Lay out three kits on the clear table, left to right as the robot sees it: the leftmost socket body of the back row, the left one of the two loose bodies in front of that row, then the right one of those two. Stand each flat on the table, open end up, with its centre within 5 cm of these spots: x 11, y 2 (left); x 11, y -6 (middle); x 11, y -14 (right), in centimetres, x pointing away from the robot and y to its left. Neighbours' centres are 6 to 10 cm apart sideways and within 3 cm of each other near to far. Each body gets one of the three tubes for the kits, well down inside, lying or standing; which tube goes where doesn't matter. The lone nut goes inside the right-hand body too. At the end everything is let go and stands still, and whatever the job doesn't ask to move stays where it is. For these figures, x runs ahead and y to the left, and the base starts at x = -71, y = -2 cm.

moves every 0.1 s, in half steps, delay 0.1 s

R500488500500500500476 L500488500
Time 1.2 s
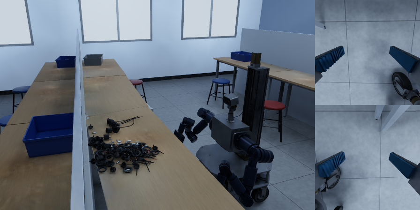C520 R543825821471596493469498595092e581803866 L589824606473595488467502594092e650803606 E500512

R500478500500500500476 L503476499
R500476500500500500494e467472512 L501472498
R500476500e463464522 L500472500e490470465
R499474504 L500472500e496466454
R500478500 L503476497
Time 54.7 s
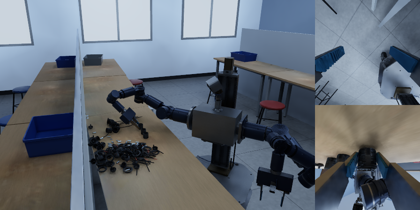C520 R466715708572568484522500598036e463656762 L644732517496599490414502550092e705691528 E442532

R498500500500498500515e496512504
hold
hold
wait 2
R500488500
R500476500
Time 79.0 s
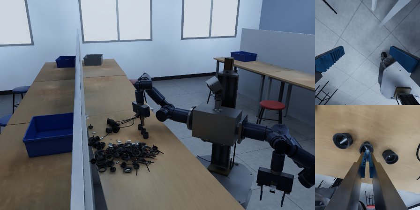C520 R472701688508599507439499579007e476626750 L645732517496599490414502550092e705691528 E442532

R502510500
R504522498
R504524498502498498500
R502524500
R500526500
R500516500
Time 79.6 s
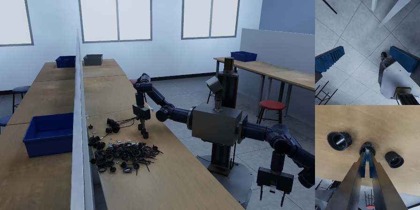C520 R473706688508599507438499578007e475627750 L645732517496599490414502550092e705691528 E442532

R500508500
R500504500500500500505
R500500500500500500505
hold
hold
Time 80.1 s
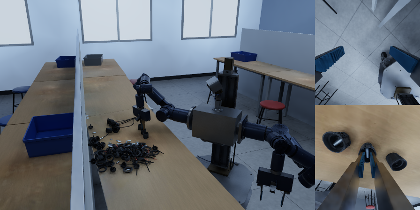C520 R473708688508599507438499578011e474628750 L645732517496599490414502550092e705691528 E442532

hold
hold
R500488500
R500476500
R500474500
R496474500492502504507
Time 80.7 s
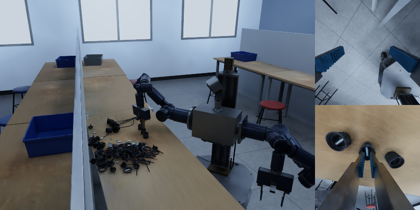C520 R473706688509599508438499579011e475628751 L645732517496599490414502550092e705691528 E442532

R494474498486502508507
R490476498480502513500
R488478500473504519500
R486478500477502519500
R484478498484502518500
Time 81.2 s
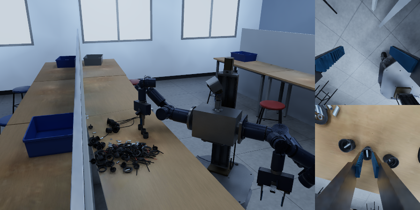C520 R471699687497599491439506579018e478634761 L645732517496599490413502550092e705691529 E442532

R482480500492502508500
R482480502
R482482502
R482482502
R482482502
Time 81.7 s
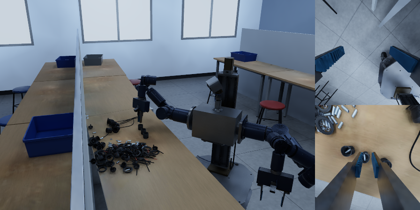C520 R466694688492599485440507580018e479637764 L645732517496599490414502550092e705691528 E442532

R482484502
R490492502
hold
hold
hold
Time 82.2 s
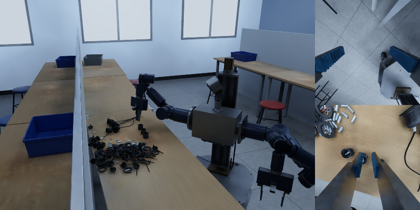C520 R463692688492599485440507580018e478637763 L645732517496599490414502550092e705691528 E442532

R484496492498498502500e494500498
R441492472490498506500e478510493
R387492457482498510500e460524491
R339498460478500513500e448536489
R302512479482504518500e444548489
R288534508489508520500e444554489
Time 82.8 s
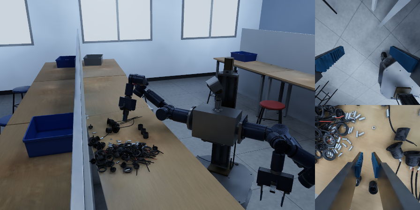C520 R434690680482594472438511578018e470643761 L645732517496599490414502550092e705691528 E442532

R295554543497510520500e454556493
R322564565506510518500e464552497
R366560571510510514500e476542499
R423542550506506508500e488526502
R473516519e496510502
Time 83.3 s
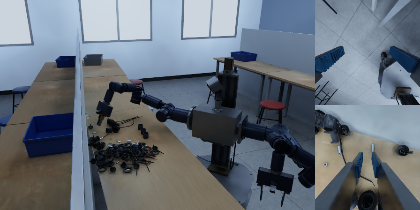C520 R388703692465590475443501582018e460655760 L645732517496599490414502550092e705691528 E442532

hold
hold
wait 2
R496510498
R490520494
R488524494502502500500
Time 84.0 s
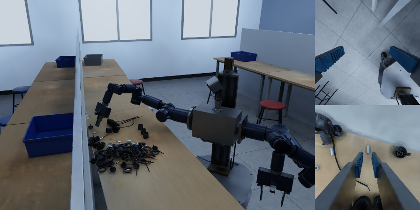C520 R385706693464590475443500582018e459656760 L645732517496599490414502550092e705691528 E442532

R490524496
R494514498
R494514498
R492522494
R490526494
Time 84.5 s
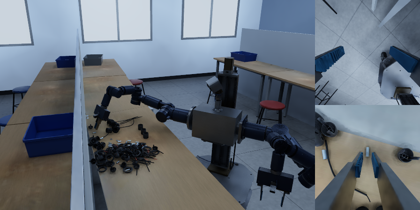C520 R383711692463590476443499582018e458656759 L645732517496599490414502550092e705691528 E442532

R490526494e492512498
R492520494e492510498
R496516498
R498508500
R498504500500502500488
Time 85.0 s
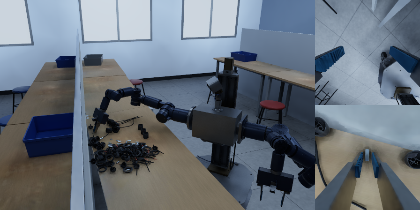C520 R380716690464590476444499583018e456658758 L645732517496599490414502550092e705691528 E442532

R500500500500502500488
hold
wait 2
R500490500500500500506
R500480500
R500474500
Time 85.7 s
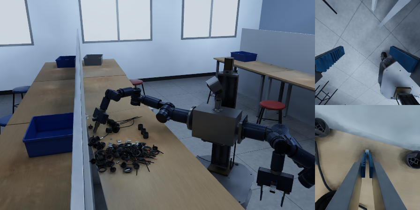C520 R380716690463590476444499583006e456657757 L645732517496599490414502550092e705691528 E442532

R500472500
R500472498
R500472498
R500472500
R500472500
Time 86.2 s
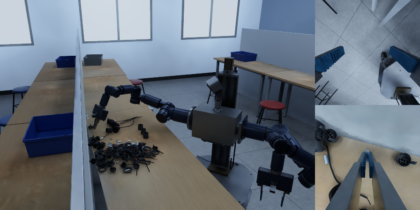C520 R380708690463590476444499583006e457653756 L645732517496599490414502550092e705691528 E442532

R500472500
R502482500e496502500
R502494500e496508502
hold
hold
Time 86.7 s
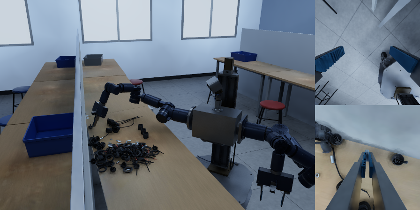C520 R380704690463590476444499583006e457652755 L645732517496599490414502550092e705691528 E442532

hold
hold
R508496494500498500500e502496500
R533488477500494496500e506482494
R565480462502492492500e512464488
R595476460506492488500e524450487
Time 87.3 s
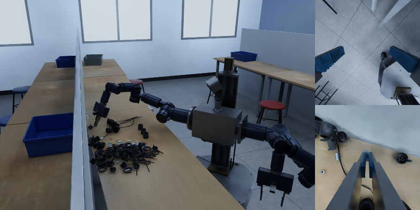C520 R386702687466591476442500581006e459649754 L645732517496599490414502550092e705691528 E442532

R619474471510492486500e536438489
R636478490514494482500e550432491
R646484516517502480500e566430496
R649492544519510478500e580434504
R500500500500500500514
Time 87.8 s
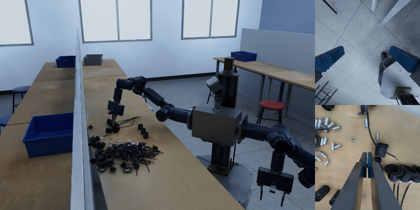C520 R422698685483598487440500580003e470634752 L645732517496599490414502550092e705691528 E442532

R500500500500500500500
R548504519508506492492
R516496506502500498489
hold
hold
